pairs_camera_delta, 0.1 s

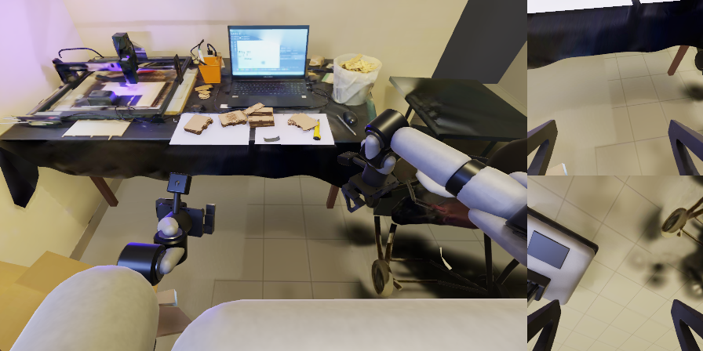R 271 71 707, 0 70 71, 86 -36 36, 89. L -170 76 658, 15 -27 95, 99 12 -12, 89. Base. Camera 624, 0 -70 -72

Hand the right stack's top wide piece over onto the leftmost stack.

R: rotation rx=-0.1 ry=+0.0 rz=+0.1 | L: position x=+0 y=+0 z=+0 rotation rx=+0.0 ry=-0.1 rz=+0.0 grip=-1 | base forward=+10 left=+2 turn_left=+0.0
